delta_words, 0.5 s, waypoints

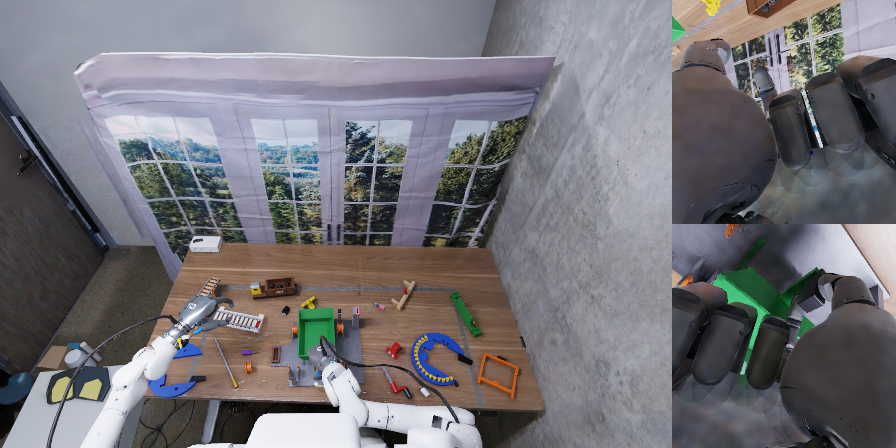R -81 1218 494, 10 99 0, 5 0 -100, 17, tips -68 -149 224, -68 -174 226, -35 -148 128, -15 -150 123, 1 -156 117. L -378 1077 635, 46 81 37, -3 -40 92, 28, tips -56 152 219, -57 189 220, -27 155 120, -5 155 118, 13 161 109. Camera 1312, -1 71 70, 100 1 0

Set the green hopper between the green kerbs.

R right 2 down 24 tipaway 0 close 17i500500500 L right 0 open 1t500500500
